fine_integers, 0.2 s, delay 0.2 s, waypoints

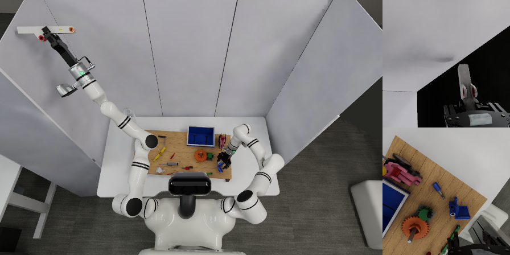R 309 -201 213, -19 21 -96, -85 -53 5, 53. L 512 492 975, 55 54 64, -67 -17 72, 22. Camera -162 13 1510, 48 -2 -87, -1 -100 2
30922,-20113,21331,-26380,14706,4147,5326,51182,49207,97499,2199,10055,18401,2188

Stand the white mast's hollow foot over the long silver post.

30933,-20173,21310,-26374,14712,4153,5314,50989,50008,97099,2025,10267,18359,0
